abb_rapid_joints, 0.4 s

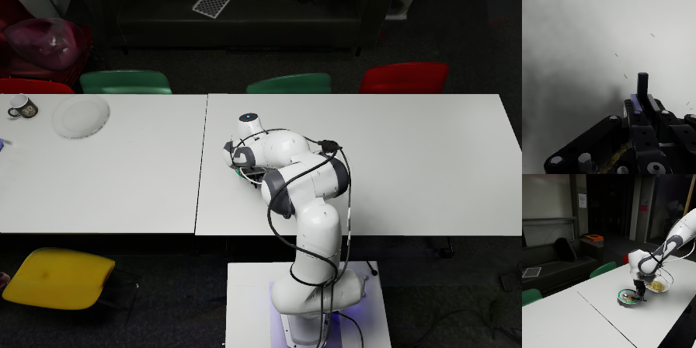R joints 6 29 13 -116 -4 127 13, 488 177 68, -29 -5 -95, -15 99 0, 9. Camera -123 156 1364, 45 0 -89, -1 -100 0
MoveAbsJ [6.4,29.0,12.8,-115.9,-4.5,127.5,13.1], vmax, fine, tool0;
g_MoveTo 9.4;

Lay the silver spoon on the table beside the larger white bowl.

MoveAbsJ [6.1,13.8,13.7,-129.5,-3.0,135.4,13.1], vmax, fine, tool0;
g_MoveTo 0.0;
